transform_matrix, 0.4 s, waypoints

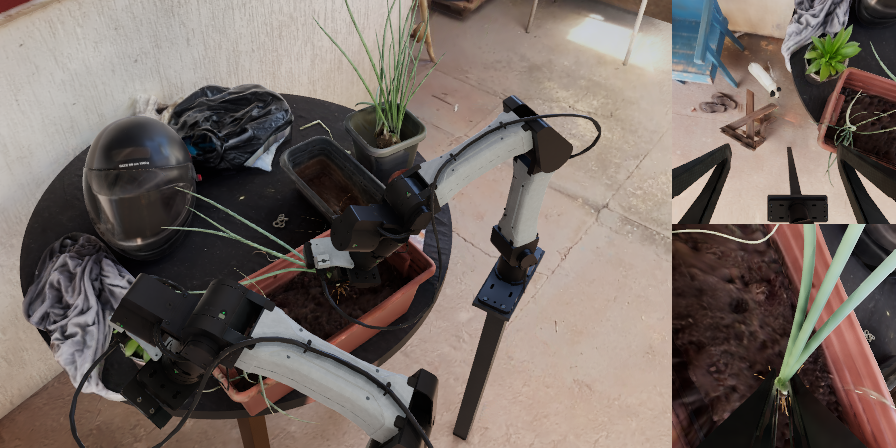R 255 -11 149, 52 19 -83, 69 -67 28, 12. L 279 355 310, 47 1 -88, 0 -100 -1, 98. Camera -146 610 1090, 36 -57 -73, -85 -53 0
right matrix: 0.502 0.690 0.522 0.255 0.718 -0.668 0.194 -0.011 0.482 0.278 -0.831 0.149; gripper: 0.012
left matrix: 0.880 0.001 0.474 0.279 -0.003 -1.000 0.007 0.355 0.474 -0.007 -0.880 0.310; gripper: 0.098

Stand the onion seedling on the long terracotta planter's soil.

right matrix: 0.501 0.693 0.518 0.253 0.737 -0.656 0.165 -0.008 0.454 0.299 -0.839 0.139; gripper: 0.010
left matrix: 0.880 0.001 0.475 0.279 -0.003 -1.000 0.007 0.355 0.475 -0.008 -0.880 0.310
